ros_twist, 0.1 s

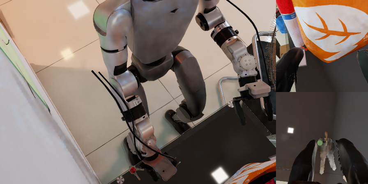R 330 -178 22, 52 4 -85, 17 -98 6, 25. L 360 126 183, 90 -32 -28, -36 -93 -7, 69. Camera 423 -316 1003, -35 21 -91, 51 86 0

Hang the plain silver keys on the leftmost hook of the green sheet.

right_twist: {linear: {x: -0.006, y: -0.003, z: -0.002}, angular: {x: 0.00, y: 0.00, z: 0.00}}
right_gripper: {position: 0.024}
left_twist: {linear: {x: 0.000, y: 0.000, z: 0.000}, angular: {x: 0.00, y: 0.00, z: 0.00}}
left_gripper: {position: 0.069}
